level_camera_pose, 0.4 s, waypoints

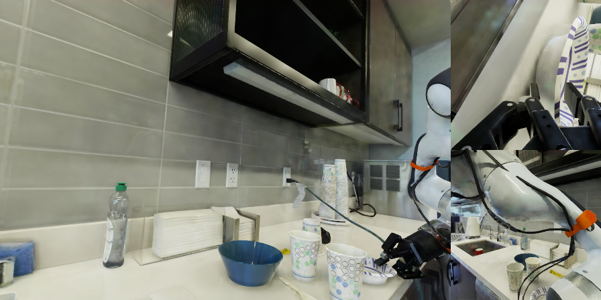R 485 264 675, -85 52 0, -52 -85 1, 30. Camera 289, -1 -8 100, 100 -7 0
R621566419415552500448415501030

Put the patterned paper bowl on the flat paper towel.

R622568418415553501447415500023
